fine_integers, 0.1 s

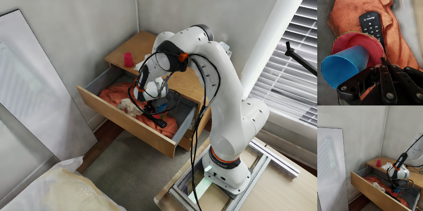R 509 -67 -118, -7 8 -99, 15 99 7, 4. Camera -41 436 888, 44 -44 -78, -71 -70 0
50899,-6700,-11803,-2263,-30572,-1192,417

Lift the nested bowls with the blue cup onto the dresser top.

50257,-6391,-3688,-2274,-30521,-955,10
